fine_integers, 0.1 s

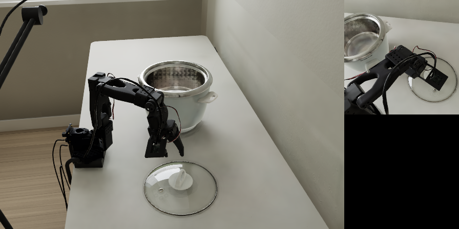R 218 -92 87, 21 -12 -97, -95 21 -23, 35. Camera 206 -766 661, 2 83 -56, 100 -2 0
21801,-9216,8670,-18916,23766,-3475,3527

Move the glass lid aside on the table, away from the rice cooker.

22895,-10832,8576,-18733,24254,-2991,3466
